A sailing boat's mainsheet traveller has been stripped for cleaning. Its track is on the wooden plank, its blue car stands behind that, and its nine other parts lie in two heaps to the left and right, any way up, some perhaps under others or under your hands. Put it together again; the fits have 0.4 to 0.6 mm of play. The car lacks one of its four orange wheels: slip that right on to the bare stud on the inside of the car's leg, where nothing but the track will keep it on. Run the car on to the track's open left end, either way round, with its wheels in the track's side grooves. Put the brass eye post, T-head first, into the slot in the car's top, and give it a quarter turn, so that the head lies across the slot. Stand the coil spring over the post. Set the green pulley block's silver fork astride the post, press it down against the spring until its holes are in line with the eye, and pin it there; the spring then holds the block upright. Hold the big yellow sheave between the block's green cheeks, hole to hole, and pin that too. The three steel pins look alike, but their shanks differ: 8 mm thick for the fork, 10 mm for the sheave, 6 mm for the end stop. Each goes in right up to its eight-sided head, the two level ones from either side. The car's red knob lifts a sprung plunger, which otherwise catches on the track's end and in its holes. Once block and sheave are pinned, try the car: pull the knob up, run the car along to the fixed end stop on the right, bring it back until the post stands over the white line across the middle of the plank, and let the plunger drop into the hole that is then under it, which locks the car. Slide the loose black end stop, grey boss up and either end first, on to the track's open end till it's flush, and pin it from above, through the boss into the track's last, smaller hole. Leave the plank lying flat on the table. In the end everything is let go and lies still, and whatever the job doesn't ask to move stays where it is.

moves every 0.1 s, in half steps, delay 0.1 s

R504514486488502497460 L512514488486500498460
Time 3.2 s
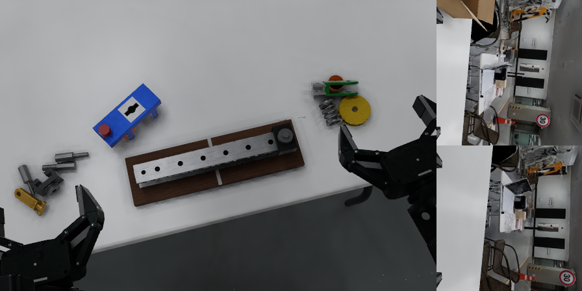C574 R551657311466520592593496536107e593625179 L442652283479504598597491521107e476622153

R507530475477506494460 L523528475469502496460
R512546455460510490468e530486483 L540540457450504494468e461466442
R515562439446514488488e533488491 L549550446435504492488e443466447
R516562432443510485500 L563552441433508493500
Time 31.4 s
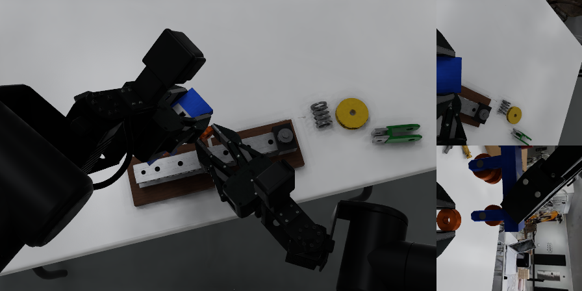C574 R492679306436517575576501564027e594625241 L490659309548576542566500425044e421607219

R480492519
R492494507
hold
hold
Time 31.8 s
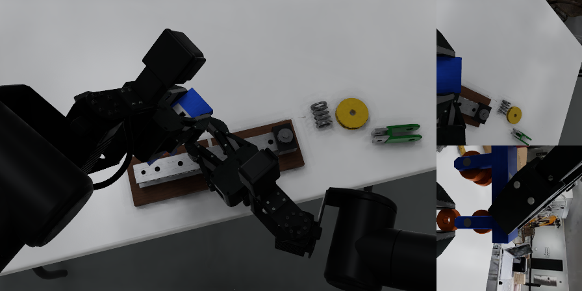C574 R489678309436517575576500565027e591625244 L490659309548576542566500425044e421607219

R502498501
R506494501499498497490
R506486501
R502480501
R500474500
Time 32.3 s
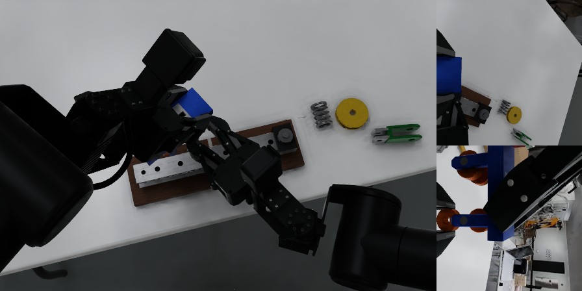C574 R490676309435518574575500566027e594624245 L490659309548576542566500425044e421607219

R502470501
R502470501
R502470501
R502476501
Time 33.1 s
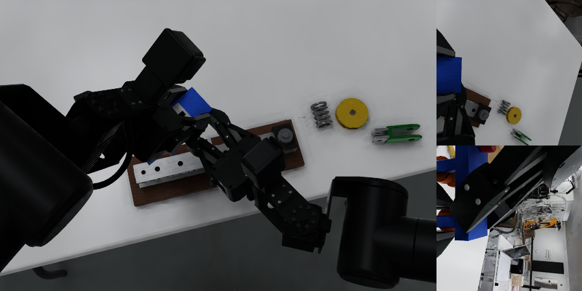C574 R490668309435518574575500566027e598622247 L490659309548576543566500425044e421607219

hold
hold
R504500502
R504500500
hold
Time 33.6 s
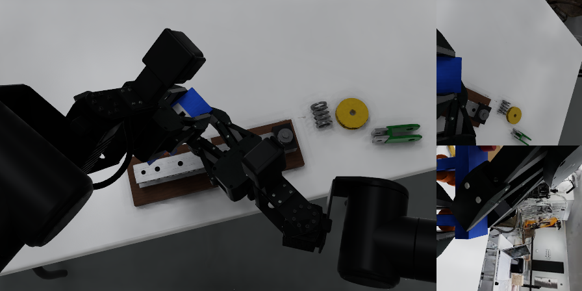C574 R490669309435518574575499566027e598621247 L490659309549576542566500425044e421607219

R502500496
R503500495
R503500495
R503502495
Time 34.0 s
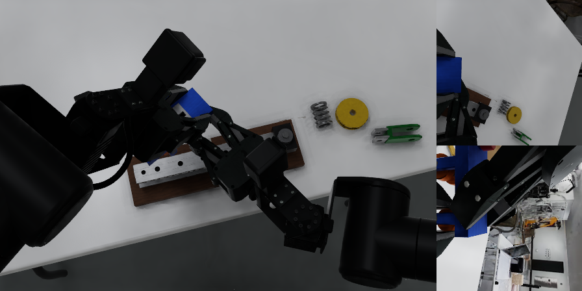C574 R491668309435518574575500566027e599621247 L490659309549576542566500425044e421607219

R504502491
R508500488
R510500487
R509502485
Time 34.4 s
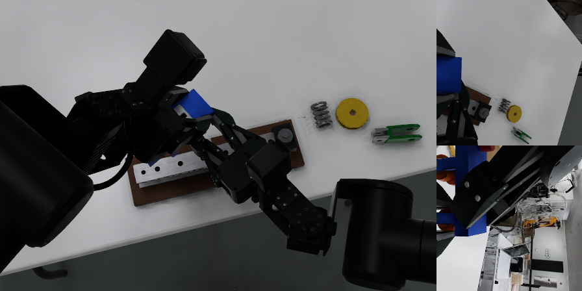C574 R492668308435517574575500566027e600621247 L491659308549576542565499424044e421607219

R500500500 L494500504
R500500500 L491500505
L490500507
L493500506
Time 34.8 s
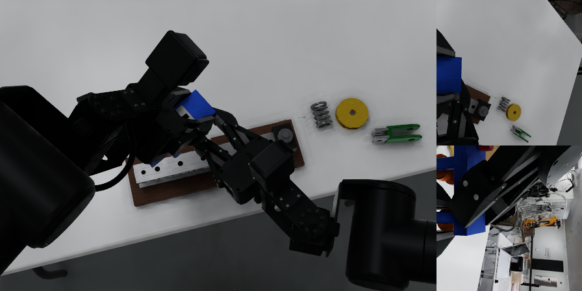C574 R492667308436517575576500565027e601621247 L492659308550576542565499424044e422607219

L494500504
R498502499 L494500504
R496504500 L493500506
R494506499498500499490 L493500506
R495508496 L494500504
R497506497 L497498503
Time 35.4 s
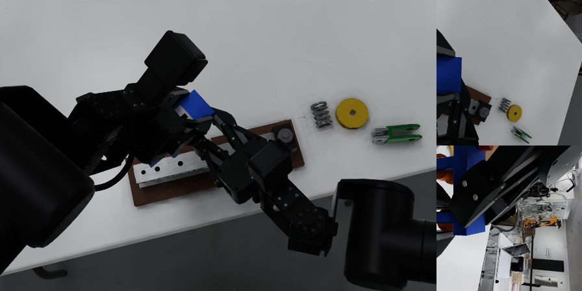C574 R492668308436518575576500565027e600621247 L491659308549577542566499424044e422607219

R500506496 L498498504
R500506496
R500506496
R500506496
R500506496
R500506496
R500506496
R497506497
R494506499
R495508497
R496510494499500497490
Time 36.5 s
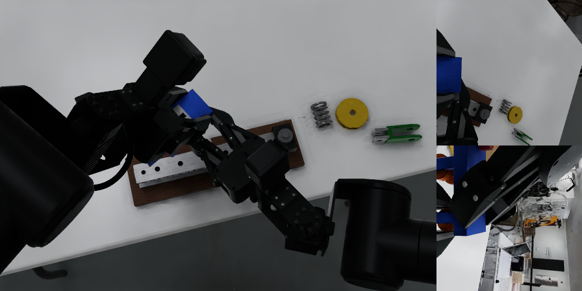C574 R491668308436518575576500565027e599621247 L490659309548577542566500425044e421607219

R496508494
R498506495
R500506496
R500506496
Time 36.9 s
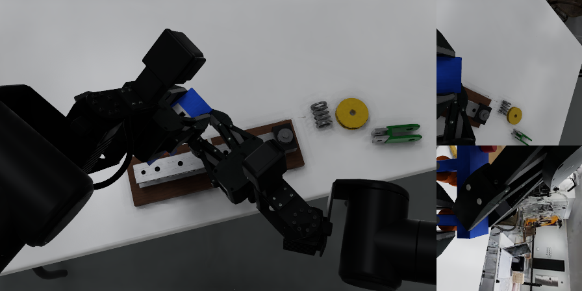C574 R491669308436518575576499565027e599622247 L490659309548577542566500425044e421607219

R500506496
R500506496
R500504496
R500504496
R499504497
R498504499
R496506500500498500490
R498504499
R501498498
R501494498
R501494498
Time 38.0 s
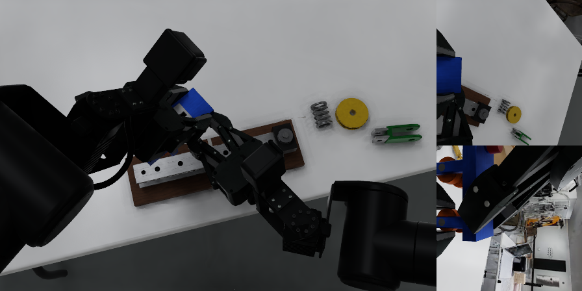C574 R491670308436519575576499565027e598622246 L491659309549576542566500425044e421607219

R503494495
R500500500
R500500500 L496502500
L496502500
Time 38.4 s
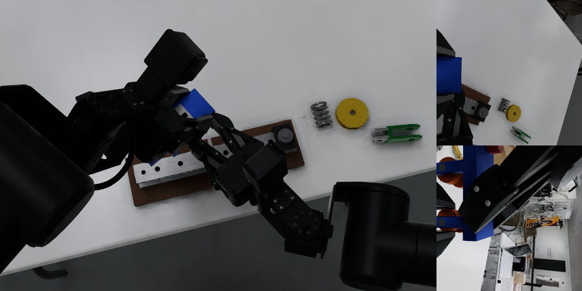C574 R491670308436519575576499565027e599622246 L491659308549576542565499424044e421607219

L496502500
L496502500
R498494504 L496502500
R496492505 L497500501
R497486505
R499480506
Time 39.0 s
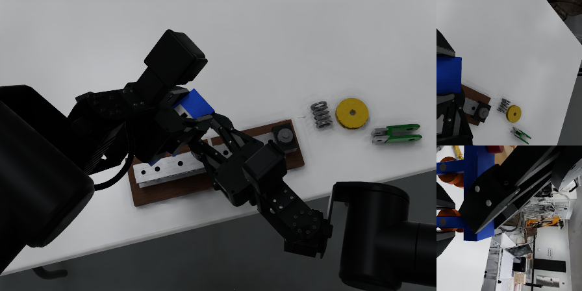C574 R491670308436520574576499565027e599622246 L491659308549576542566500425044e421607219

R499482506
R499486506
R501490507
R501490507
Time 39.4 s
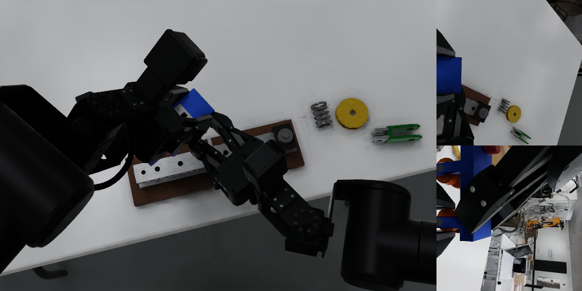C574 R491669308436519574575499566027e600621247 L491659308549576542566500425044e421607219

R501490507
R501490507
R500492504
R501496503
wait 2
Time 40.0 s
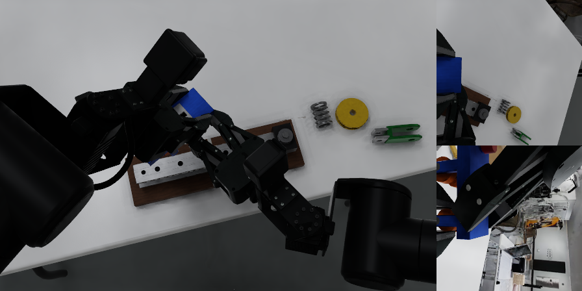C574 R491668308436519574575499566027e600621247 L490659309548577543566501425044e421607219

L503500497
L504500495
L504500495
R498500504 L504502495
R497500505502502501490 L503502497
R498500504 L503500497
R502500501
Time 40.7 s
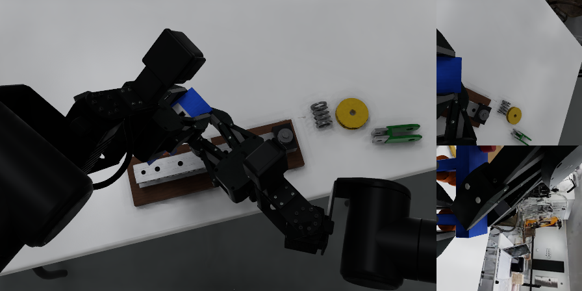C574 R491668309436518575576499565027e599621247 L490659309548577542566500425044e421607219

R502500496
R503500495
R504500491
R506500487
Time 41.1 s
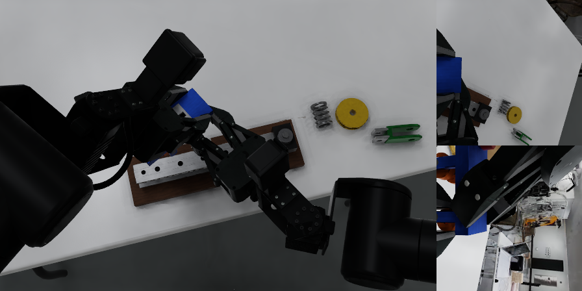C574 R492668309436518575576499565027e600621247 L491659308549576542566500425044e421607219

R507500485
R500500500 L497502503
R500500500 L493502506
L493502506
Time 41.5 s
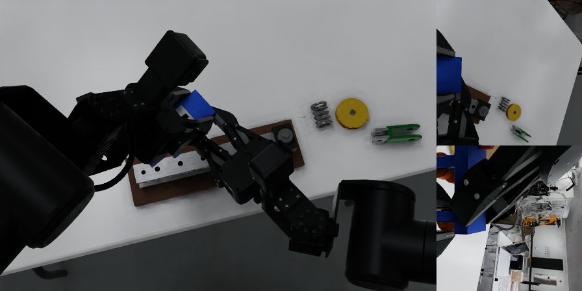C574 R493667308437518575576499565027e601621247 L491659308549576542565499424044e421607219

L494502504
R497502497 L494502504
R497502497 L494502504
R495502497 L494502504
R492504498 L494502504
R491506496 L494500504
R491508491496498498490 L497500503
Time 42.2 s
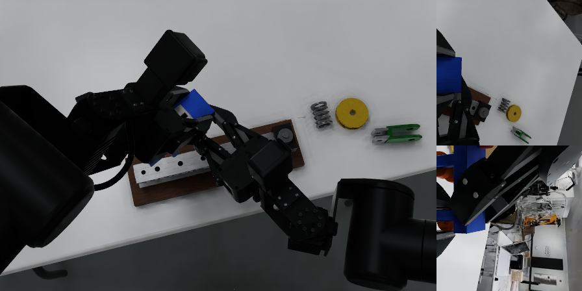C574 R492668309437518575577499564027e600621247 L491659308549576542566500425044e421607219

R493506492
R494504493
R494502493
R494502493
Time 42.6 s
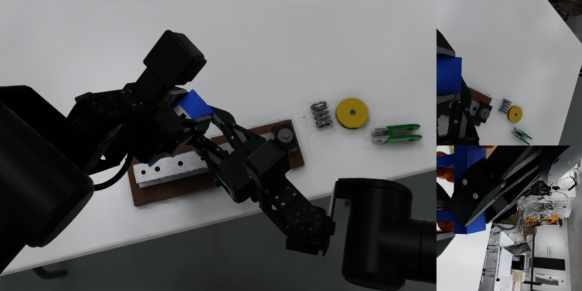C574 R492668309437519575576499564027e600621247 L491659308549577542566499425044e421607219

R496502494
R496502494
R496502494
R496502494
R493502497
R490504498
R491506496500496500490
R494506495
R495504496 L503500497
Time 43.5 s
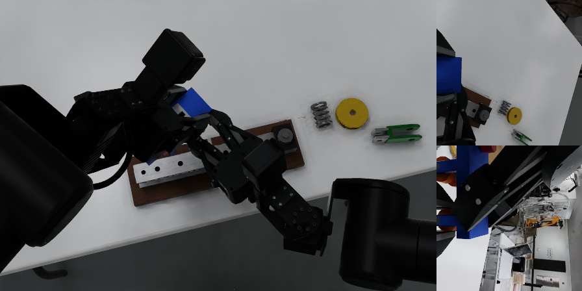C574 R490669308436519574576499565027e599621247 L490659309548577543566500425044e421607219

R495504496 L503500497
R497504497 L503500497
R497504497
R497502497
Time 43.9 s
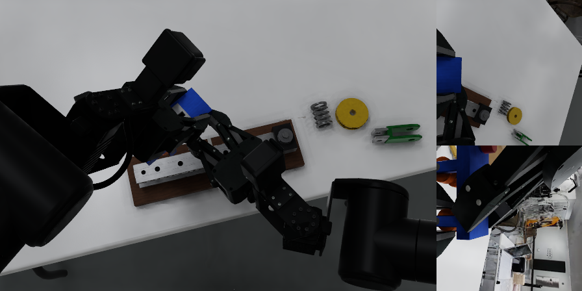C574 R490669308436519574575499566027e599621247 L490659309548576543566500425044e421607219

hold
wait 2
R501498503502500501490
R502496505504500502490
R503498503
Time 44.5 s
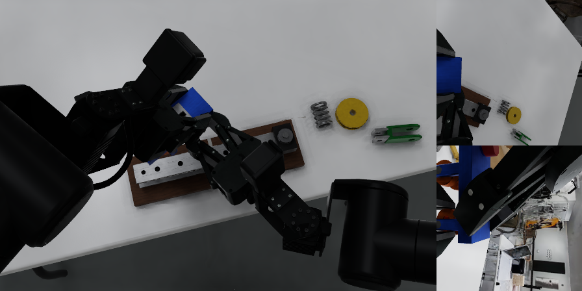C574 R490669308435518574575499566027e599621247 L490659309548576543566500425044e421607219

R504500502
R503500499
R505498498
R509498495
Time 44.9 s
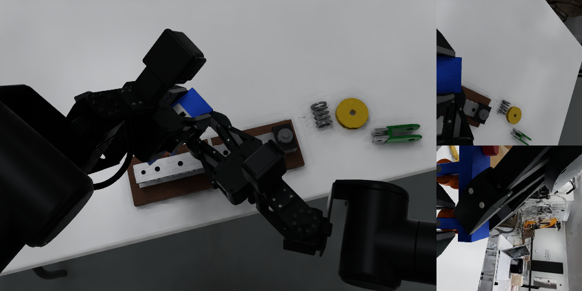C574 R490669308435518574575499566027e599621247 L491659309549576542566500425044e421607219

R510498492
R513500491
R500500500 L496500505
R500500500 L492498507
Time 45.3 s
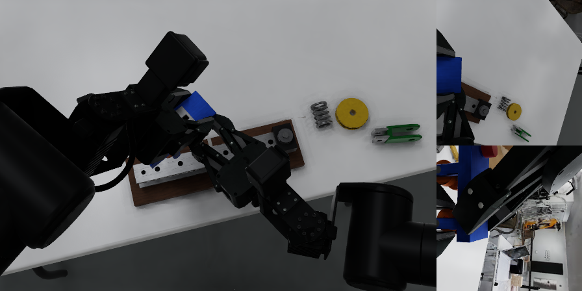C574 R491669306435517574575499567027e600621246 L492659308550576541565499424044e421607219

L492498507
R504500502 L495498506
R504500502 L495498506
R503500503 L495498506
R501500507 L495498506
R505500509497502497490 L495498506
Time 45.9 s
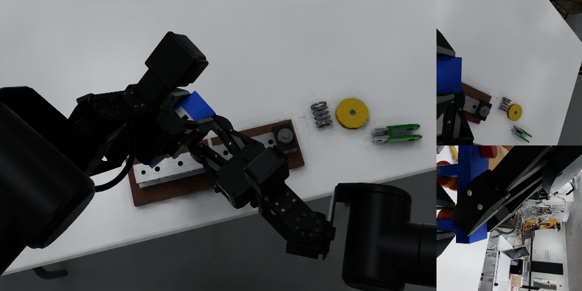C574 R491669307435517574575499567027e600621246 L491659308549577541565499424044e421607219

R508500510495504496490 L496496505
R511498510497504497490 L497496505
R509500509 L497498503
R510500507 L497498503
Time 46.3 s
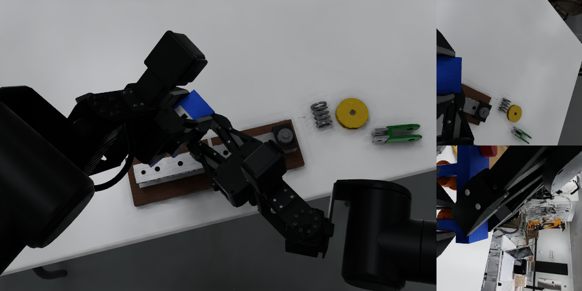C574 R490669307435520573575499566027e600621247 L491659308549576542566499424044e421607219

R510500507 L497498503
R510500507
R507502508 L497500503
R507502508 L497500503
R507500508 L497500503
R507500510 L497498503
R505500513 L497498503
R508502512500504500490
R509502509
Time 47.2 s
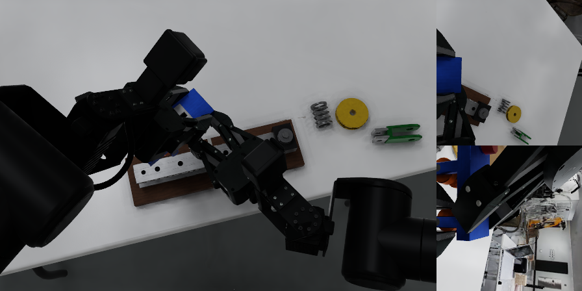C574 R491669308436521574575499566027e600621247 L491659309549576542566500425044e421607219

R506500505
R505500504
R505500504
R505500504
R505500504
R505500503
R504502502
hold
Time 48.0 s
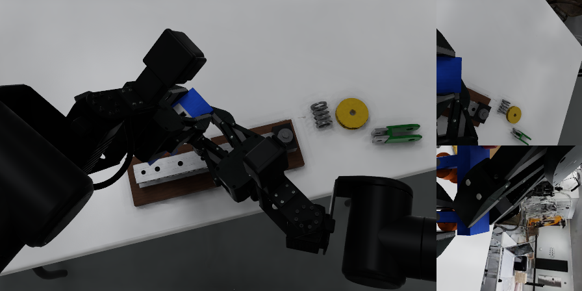C574 R492669309437521575576499565027e600621247 L491659309549576542566500425044e421607219

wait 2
R497500501502500501490
R493500501
R495500497
R495498496
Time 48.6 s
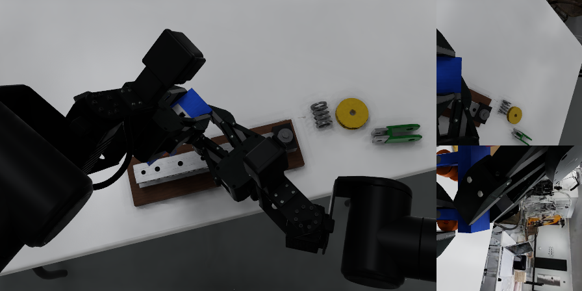C574 R492669309437520575576498564027e600621247 L490659309548577542566500425044e421606219

R498498495
R499498493
R502496490
R504496486
R505498485
